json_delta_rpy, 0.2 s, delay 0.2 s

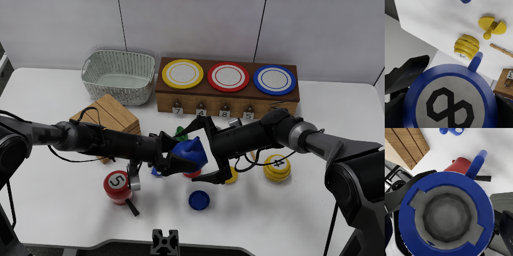R 268 -12 167, -1 82 -57, -71 -40 -57, 99. L 269 -1 159, 13 -91 -40, 85 31 -43, 76. Camera -205 -59 891, 61 5 -79, 9 -100 0

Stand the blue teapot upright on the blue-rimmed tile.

{"right": {"position": {"x": 0.1, "y": -0.1, "z": 0.4}, "rotation": {"roll": 0.0, "pitch": -0.3, "yaw": 0.2}, "grip": 0.59}, "left": {"grip": 0.34}}
